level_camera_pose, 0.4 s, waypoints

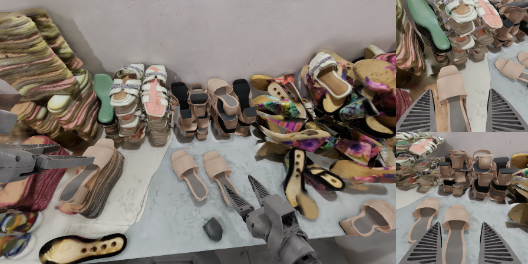R 149 511 135, -27 56 78, 94 -1 33, 84. L -350 393 184, 16 86 48, 95 0 -31, 110. Camera 644, 2 83 56, 100 -2 0
R537628284473556578594499533084 L413598296516586548595500469110

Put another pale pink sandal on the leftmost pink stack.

R537633273473557578594500533085 L413598296516586548595500469112
